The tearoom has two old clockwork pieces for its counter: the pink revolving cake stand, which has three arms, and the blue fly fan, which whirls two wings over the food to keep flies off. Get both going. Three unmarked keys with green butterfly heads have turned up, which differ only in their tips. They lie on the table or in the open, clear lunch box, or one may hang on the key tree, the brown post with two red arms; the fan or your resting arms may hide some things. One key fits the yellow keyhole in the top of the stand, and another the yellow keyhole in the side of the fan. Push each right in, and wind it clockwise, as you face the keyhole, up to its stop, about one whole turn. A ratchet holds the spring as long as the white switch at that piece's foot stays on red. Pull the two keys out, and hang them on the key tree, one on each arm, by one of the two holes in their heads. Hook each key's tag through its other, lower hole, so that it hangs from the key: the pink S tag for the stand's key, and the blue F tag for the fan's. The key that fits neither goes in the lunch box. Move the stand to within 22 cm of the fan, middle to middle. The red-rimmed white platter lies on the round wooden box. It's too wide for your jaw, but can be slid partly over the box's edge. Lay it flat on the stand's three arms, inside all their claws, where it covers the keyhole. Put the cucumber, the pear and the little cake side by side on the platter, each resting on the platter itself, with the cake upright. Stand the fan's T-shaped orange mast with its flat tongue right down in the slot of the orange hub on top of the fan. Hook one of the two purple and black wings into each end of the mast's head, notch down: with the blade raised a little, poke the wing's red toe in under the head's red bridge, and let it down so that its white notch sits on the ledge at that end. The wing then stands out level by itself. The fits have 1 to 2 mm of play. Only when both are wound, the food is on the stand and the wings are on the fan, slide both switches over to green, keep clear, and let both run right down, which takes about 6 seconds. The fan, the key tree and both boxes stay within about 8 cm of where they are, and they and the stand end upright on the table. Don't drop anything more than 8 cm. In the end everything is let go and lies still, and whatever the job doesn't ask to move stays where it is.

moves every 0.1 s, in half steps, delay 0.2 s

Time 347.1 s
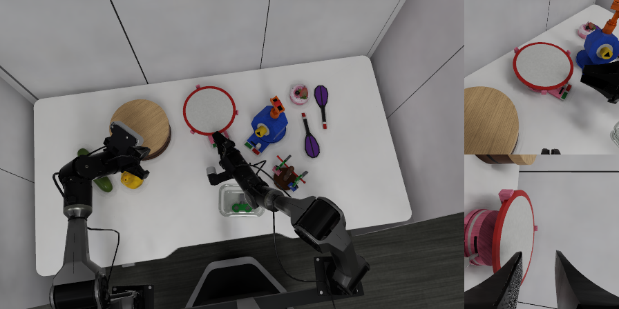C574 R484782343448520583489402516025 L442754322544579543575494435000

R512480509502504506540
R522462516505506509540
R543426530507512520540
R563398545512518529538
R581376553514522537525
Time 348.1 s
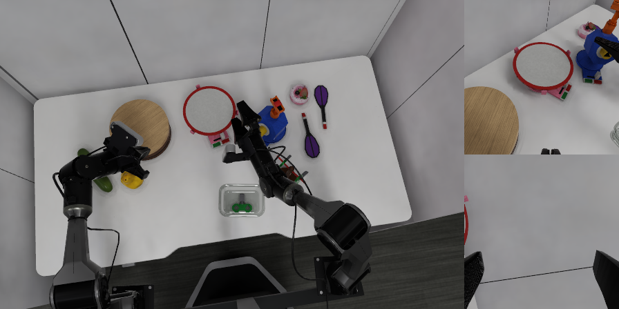C574 R504751355463495593522403504096 L442754322544579543575494435000

R628392543517522558500
R637400544516522561500
R648428545512524564500
R657452546508524567500
R657498546498524567500
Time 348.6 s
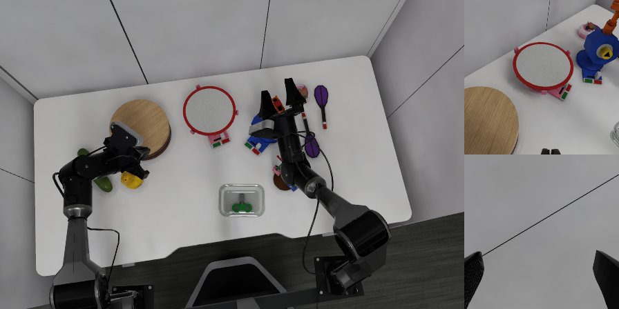C574 R531732364486476596556418488096 L442754322544579543575494435000

R655530547491524567500
R638572545482522565500
R624608543475520562500
R602638538465516557500
R587656531461514555500
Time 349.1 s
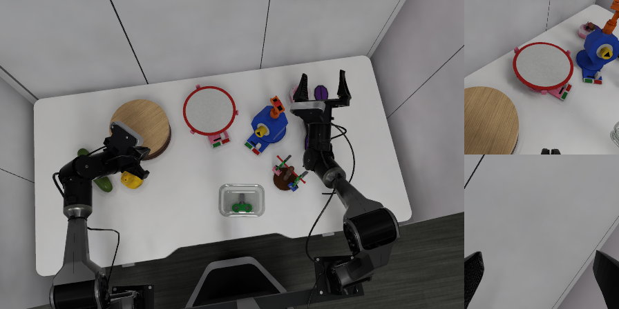C574 R561739373513482598584449480096 L442754322544579543575494435000

R565672523456510551500
R551680517455510550500
R524684512453504547500
R506686508451502545500
R477672510454494538500
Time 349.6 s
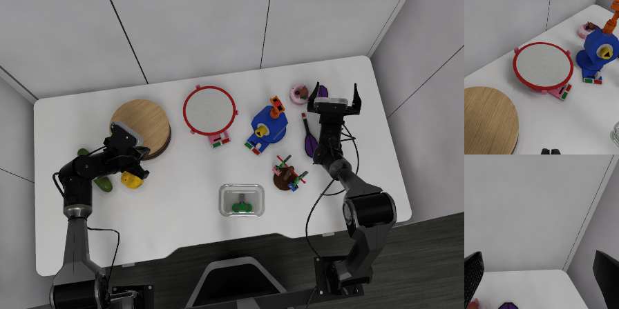C574 R574771376521515596596476483096 L442754322544579543575494435000

R455654514458488534500
R437616520468482524500
R431590522476480518500
R430562524483478511500
R429548522488478507500
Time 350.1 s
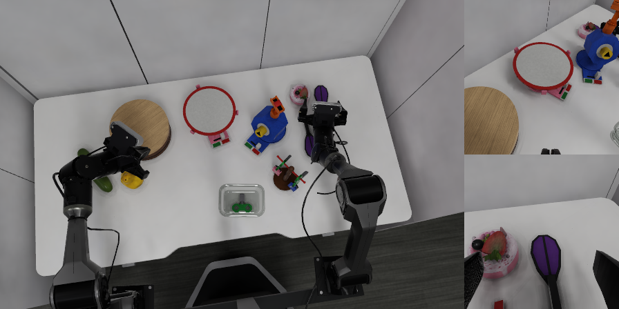C574 R567801377510545589600495492096 L442754322544579543575494435000

R439534519491480505500
R451524515494484502500
R470514510497490500500
R483508508499494498500
R491506505
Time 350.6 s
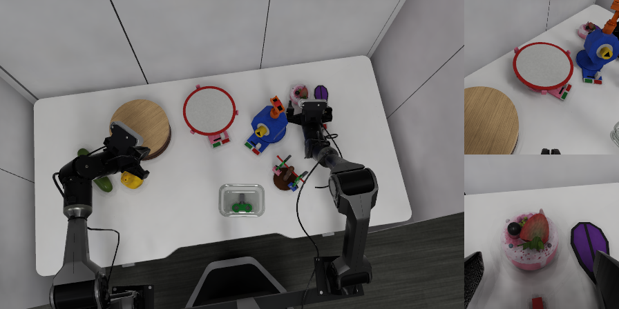C574 R556807380498550587600499503096 L442754322544579543575494435000

R494506505
R495506504
R495506504
R494504505
R495506504
R495506504
R495506504
R495504504
R495506504
R495504504
R495504504
R495502504
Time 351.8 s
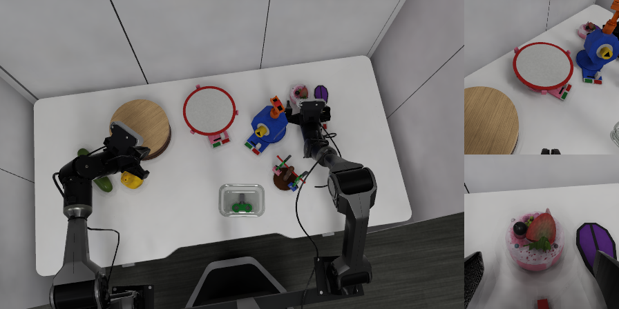C574 R556808381497550586600498504096 L442754322544579543575494435000

R497504502
R497504502
R497504502
R497504502
R497502502
R497502502
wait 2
R497508515500500500491
R496516531500498500491
R494524542500498500491
R495526546
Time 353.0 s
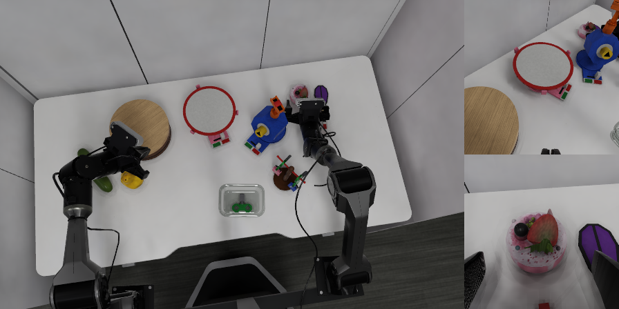C574 R555809383497550587600499504088 L442754322544579543575494435000

R496524541
R501518534
R505514526
R507512522
R508506514
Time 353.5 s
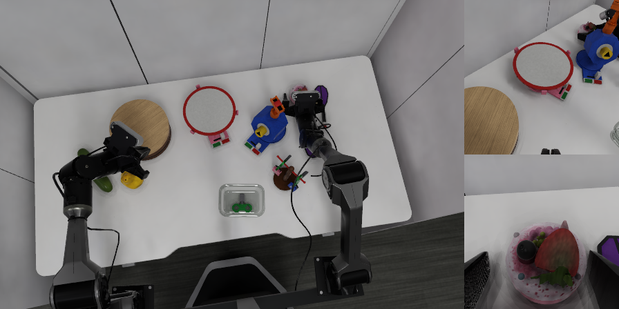C574 R552814391495550586600499506084 L442754322544579543575494435000

R509504508
R511500504
R510500503
R510500503
R510500503
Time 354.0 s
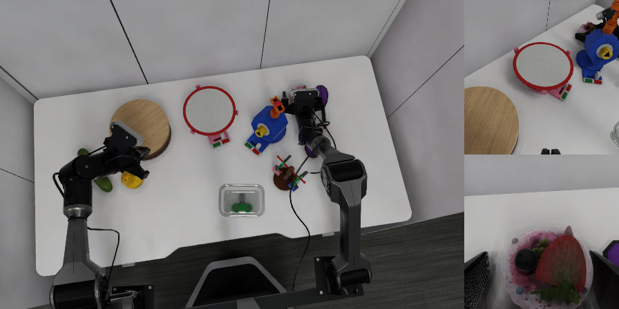C574 R552815392495550586600499506084 L442754322544579543575494435000

R510500503
R508500501
R511498501
R508498501
R508500501
R506498501
R506498501
R506498501
R506498501
R506498501
R506498501
R506498501
hold
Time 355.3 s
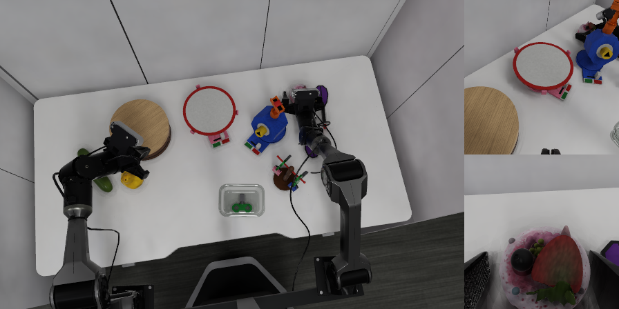C574 R553815392495550586600498506084 L442754322544579543575494435000

hold
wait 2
R500498500500502500491
R500498500500500500491
R498498501500500500482
R497498500500500500482
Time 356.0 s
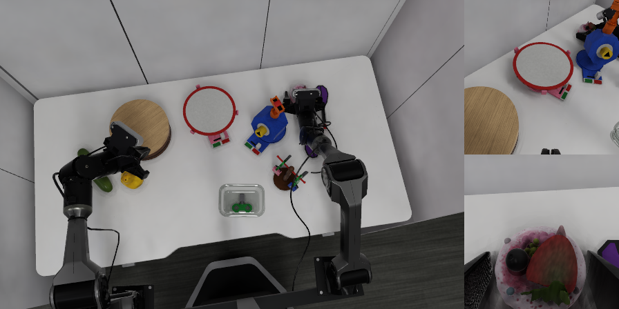C574 R554815392497551586600499505076 L442754322544579543575494435000

R497498500500500500483
R496498501501500502491
R496498501501498502495
R496496501501498502495
R496498501500500500495
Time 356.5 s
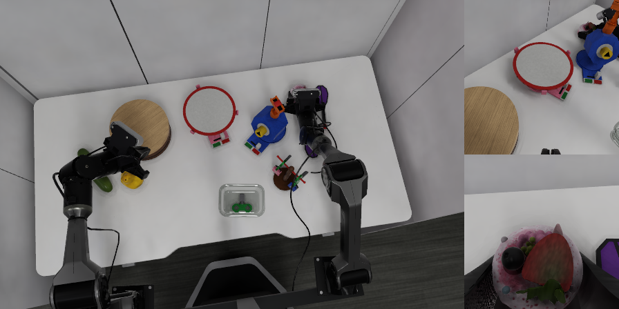C574 R554815392497551586600499505058 L442754322544579543575494435000

R497492500502500499505
R497486500
R496480501
R496476501
R494474499
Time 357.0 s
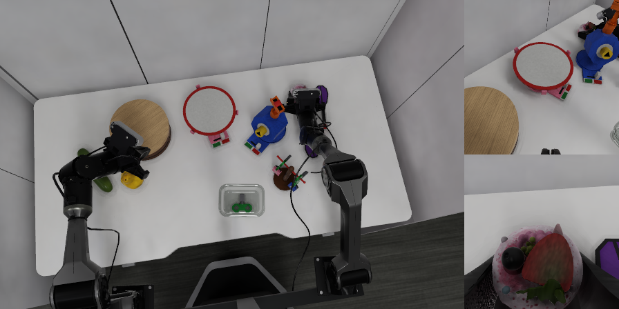C574 R554815392497551586600498505058 L442754322544579543575494435000

R494474499
R494474499
R495476496
R495476496
R495476496
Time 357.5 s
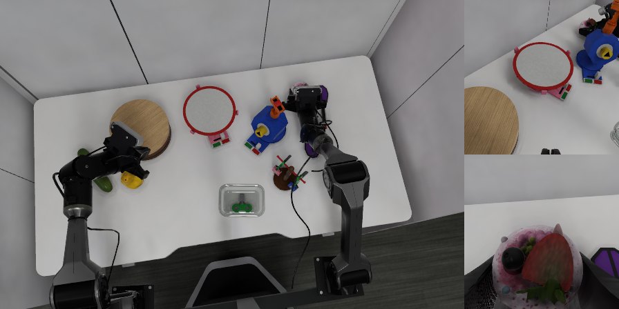C574 R554810393497550586600498504058 L442754322544579543575494435000

R495480496
R494482495
R495488494
R494492495
R494496495
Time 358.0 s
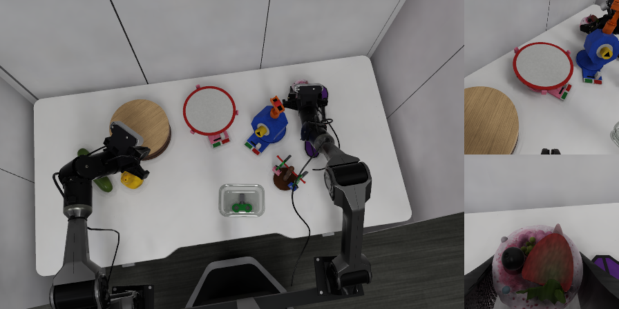C574 R554807393497550586600499504058 L442754322544579543575494435000

R494498495
R494504495
R494510495
R495516496
R495514496
R495512496
R495506496
R493504498
R493504498
